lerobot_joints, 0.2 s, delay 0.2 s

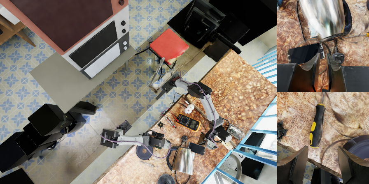R joints 39 78 45 -23 4 4, 245 -134 77, 47 29 -83, 55 -84 2, 59. L joints -14 120 100 -26 54 38, 473 77 174, 21 -88 -42, -97 -24 2, 13. Camera 22 -125 1271, -13 13 -98, 68 73 0
{"right_j1.pos": 39.2, "right_j2.pos": 78.2, "right_j3.pos": 44.8, "right_j4.pos": -23.4, "right_j5.pos": 4.3, "right_j6.pos": 4.2, "right_grip.pos": 67, "left_j1.pos": -13.8, "left_j2.pos": 119.9, "left_j3.pos": 100.3, "left_j4.pos": -25.6, "left_j5.pos": 53.9, "left_j6.pos": 38.0, "left_grip.pos": 15}

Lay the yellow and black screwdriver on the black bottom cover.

{"right_j1.pos": 44.8, "right_j2.pos": 83.8, "right_j3.pos": 41.8, "right_j4.pos": -11.6, "right_j5.pos": 14.8, "right_j6.pos": 18.8, "right_grip.pos": 58, "left_j1.pos": -13.8, "left_j2.pos": 119.9, "left_j3.pos": 100.3, "left_j4.pos": -25.6, "left_j5.pos": 53.9, "left_j6.pos": 38.0, "left_grip.pos": 14}
